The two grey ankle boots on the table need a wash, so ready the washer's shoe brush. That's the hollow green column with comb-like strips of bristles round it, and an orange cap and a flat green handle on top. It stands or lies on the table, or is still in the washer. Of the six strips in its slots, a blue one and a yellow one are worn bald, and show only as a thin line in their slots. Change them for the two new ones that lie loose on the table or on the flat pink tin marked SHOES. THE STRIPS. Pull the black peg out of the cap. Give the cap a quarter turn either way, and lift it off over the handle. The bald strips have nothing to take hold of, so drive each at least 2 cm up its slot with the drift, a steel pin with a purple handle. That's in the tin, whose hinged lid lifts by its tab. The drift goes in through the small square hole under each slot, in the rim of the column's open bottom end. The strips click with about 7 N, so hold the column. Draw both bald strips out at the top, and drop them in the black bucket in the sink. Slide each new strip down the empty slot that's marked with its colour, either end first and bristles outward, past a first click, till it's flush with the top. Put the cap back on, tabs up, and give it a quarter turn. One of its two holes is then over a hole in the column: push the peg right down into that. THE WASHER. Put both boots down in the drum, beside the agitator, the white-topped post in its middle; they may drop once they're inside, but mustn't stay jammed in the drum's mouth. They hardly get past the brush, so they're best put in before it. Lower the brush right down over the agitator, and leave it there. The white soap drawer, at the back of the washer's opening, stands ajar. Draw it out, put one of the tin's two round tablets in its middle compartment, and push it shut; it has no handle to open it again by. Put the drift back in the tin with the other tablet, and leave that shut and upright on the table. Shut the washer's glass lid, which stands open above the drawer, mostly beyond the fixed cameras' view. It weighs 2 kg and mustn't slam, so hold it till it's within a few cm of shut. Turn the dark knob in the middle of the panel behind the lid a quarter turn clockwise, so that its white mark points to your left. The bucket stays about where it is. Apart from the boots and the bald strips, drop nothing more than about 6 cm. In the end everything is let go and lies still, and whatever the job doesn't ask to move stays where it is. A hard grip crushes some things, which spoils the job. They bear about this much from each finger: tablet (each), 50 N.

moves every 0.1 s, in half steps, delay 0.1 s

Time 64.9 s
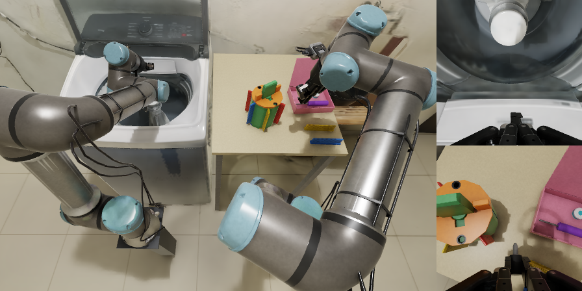C559 R577647383493598521593500536018 L417679467501574567400499502000

R443664427533504513490
R452652443524502510490
R466628464514502506490
R479608479509500503490
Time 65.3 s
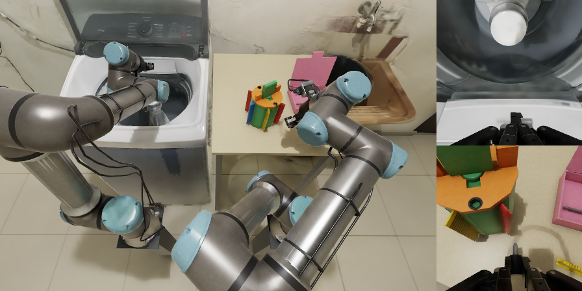C559 R570667373487592536594500534018 L417679467501574567400500502000

R489582491
R494562495
R498540499
R500526500
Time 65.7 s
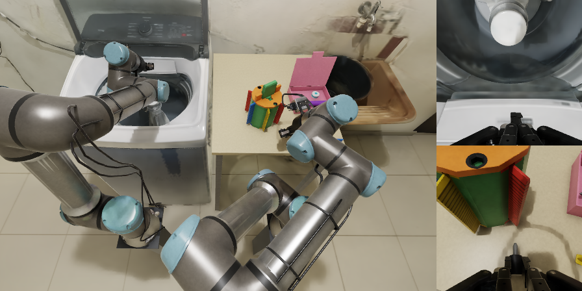C559 R568678371487591539594500534018 L417679467501574567400500502000

R500514500500500500519
R500506500500500500519
R500502500500500500519
R500500500500500500519
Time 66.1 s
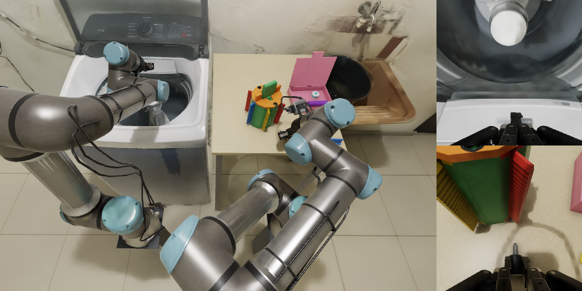C559 R568681371487591539594499534021 L417679467501574567400500502000

R500500500500500500512
hold
hold
R502482493 L514496492499494496530
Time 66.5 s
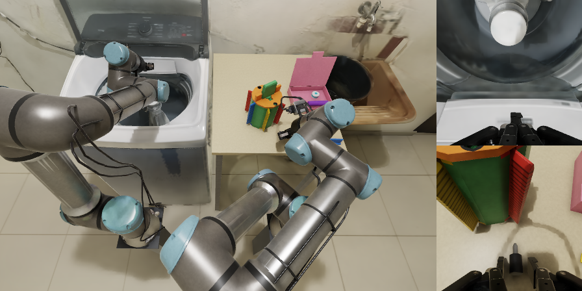C559 R568681371487591539594499534036 L417679467501574567400500502000

R504466486 L526490484496488493530
R520430482501492502500 L559476461492472486530
R534400481504486505500 L589464442488460481530
R569410523508456512500 L622450420483442472520
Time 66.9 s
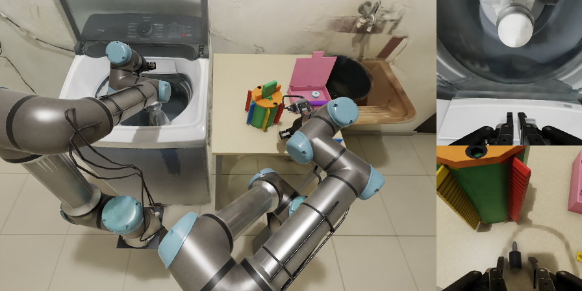C559 R569677370486591538594500535036 L420678465500575566400502497018

R602430568512430519500 L649440404481430466500
R628456608516406525500 L666432392478422463500
R645476636519392530500 L676424385478418461500
R656490652522386531500 L682422381478414461500
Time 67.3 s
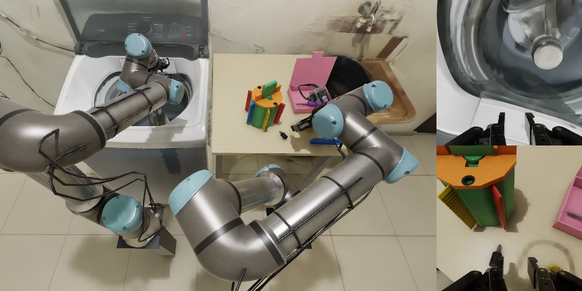C559 R579668376471589536582504557036 L437672454494581558406514470030

R660498659522382533500 L683420379478414461500
R658504658522384533500 L685420378478412461500
R653506655522386531500 L685420378478412461500
R635508637519400528500 L686420376475412459500
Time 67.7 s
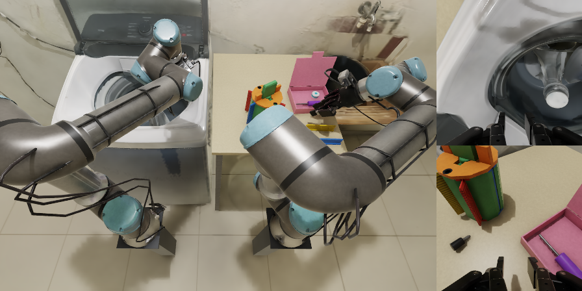C559 R598666394445580522545506589036 L460663440489588547426524437030

R617508620518412524500 L686420376475412459500
R590508592512432519500 L686420376475412459500
R566506568511448516500 L689422377475414459500
R542504544507466510500 L689422377475414459500
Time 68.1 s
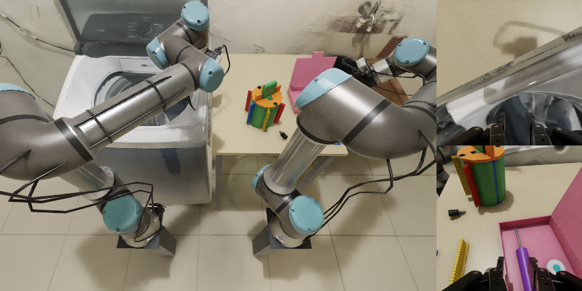C559 R613666408432573504508502600036 L482653426491594534459527413030

R526504526504480505500 L689422377475414459500
R515502514501490504500 L691422376475412459500
R506502507 L691422376473412460500
R503500503 L685424380473414460500
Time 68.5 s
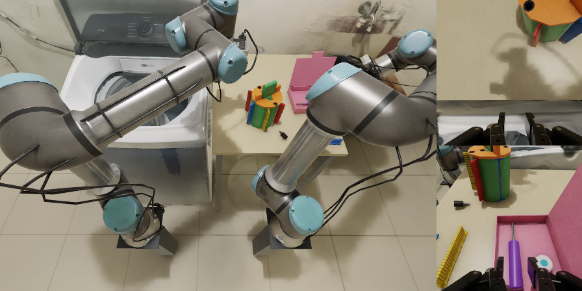C559 R617667412429571498497500600036 L505643411498598522497522402030

L680426384476418461500
L660436398477428465500
L640444410481436470500
L609456432485452477500
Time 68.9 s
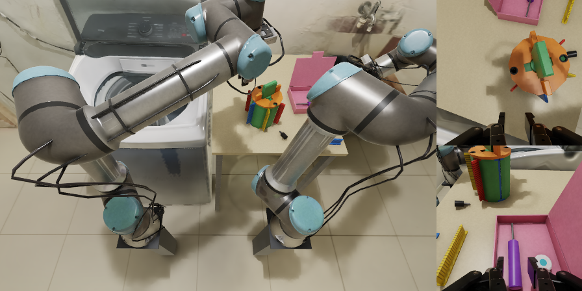C559 R617667413429570497496500600036 L526635398508599513533509406030

L583468448489464483500
L552478466493476490500
L532488480496486493500
L517494489497492497500
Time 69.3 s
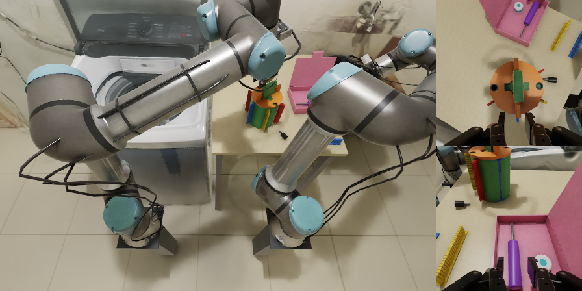C559 R617667413429570497496500600036 L537630391514599509549501413030

L509498495
L506498498
L504500499
hold
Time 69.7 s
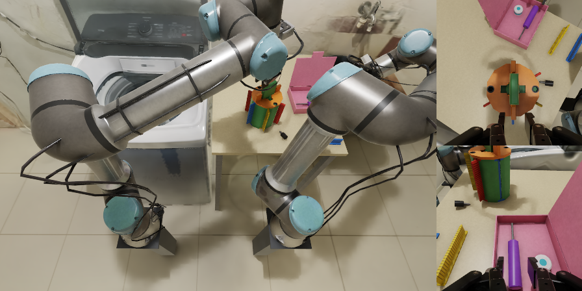C559 R617667413429570497496500600036 L539630390515598509551500414030

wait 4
L500518500
L500534500
L500558500
L498572501
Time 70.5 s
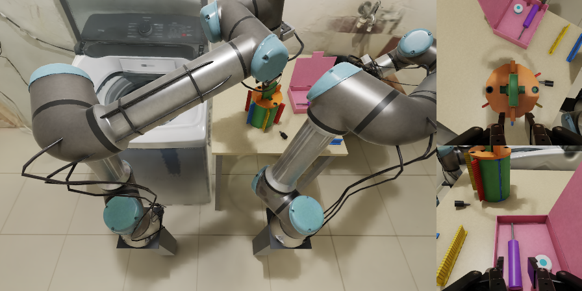C559 R617667413429570497496500600036 L539632390515599508551500414030

L498576501
L498576501
L497570503502506499487
L497564505502512499487
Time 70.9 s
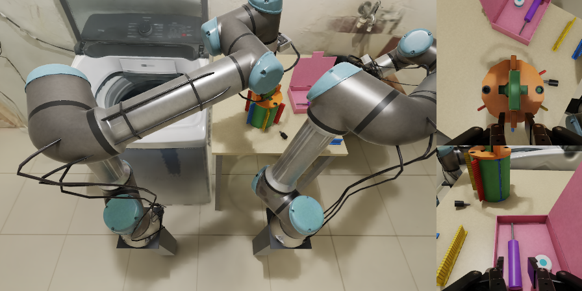C559 R617667413429570497496500600036 L539640390515599508551500414030

L493546512502536499487
L489530520502558499490
L488516529500580500494
L489508534500594500500
